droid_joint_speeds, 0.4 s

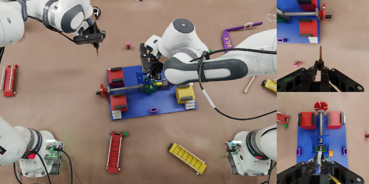R joints 24 5 30 -130 11 145 -52, 314 -38 193, -3 25 -97, 99 15 1, 10. L joints -38 6 6 -123 -3 130 142, 477 241 204, 0 -4 -100, -14 99 -4, 9. Camera -94 15 1027, 35 1 -94, 1 -100 -1

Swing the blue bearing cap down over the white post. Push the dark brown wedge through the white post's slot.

[0.00, 0.00, 0.00, 0.00, 0.00, 0.00, 0.00, 1.00, 0.01, 0.01, -0.01, 0.02, 0.00, -0.02, 0.01, 0.99]
